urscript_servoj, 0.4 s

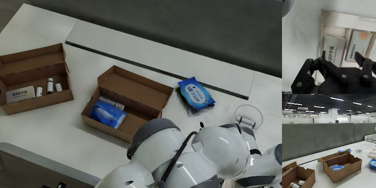R joints -36 35 -10 -116 18 149 13, 418 -420 68, 4 5 -100, 95 30 5, 75. Camera -11 -160 1253, 47 17 -86, 34 -94 0
servoj([-0.6236, 0.6045, -0.1662, -2.0299, 0.3142, 2.6063, 0.2222])
rq_move(25)

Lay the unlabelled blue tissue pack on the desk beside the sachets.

servoj([-0.6582, 0.4877, -0.0719, -2.1652, 0.3811, 2.6040, 0.0824])
rq_move(24)
